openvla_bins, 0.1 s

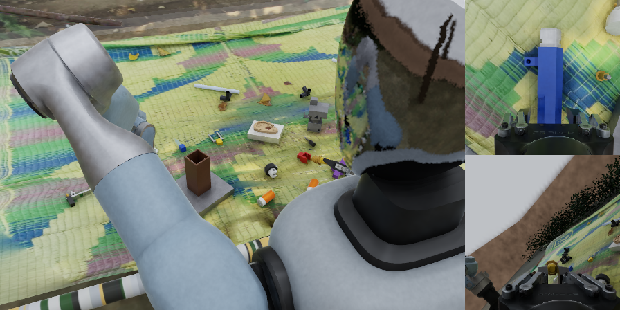R 229 16 1049, -80 -41 43, 43 11 90, 15. L -225 162 1116, 0 74 67, 48 -59 65, 54. Camera 883, 0 -75 -66

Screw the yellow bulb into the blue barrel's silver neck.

128 128 128 128 128 128 0 128 128 128 128 128 128 132
